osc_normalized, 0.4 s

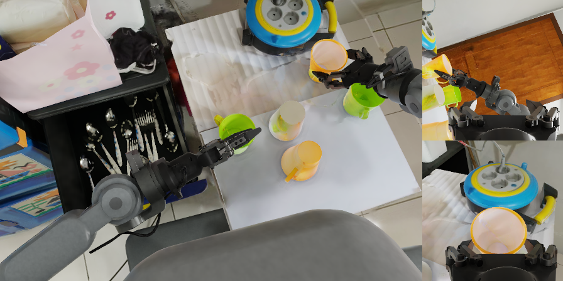R 492 -419 64, 66 30 -69, 41 -91 0, 88. L 313 -157 252, 24 -97 8, -31 0 95, 89. Camera 105 -20 982, 28 -7 -96, -25 -97 0

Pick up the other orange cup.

[0.045, 0.020, -0.045, -0.010, 0.001, 0.000, -0.82, 0.000, 0.000, 0.000, 0.000, 0.000, 0.000, -1.00]
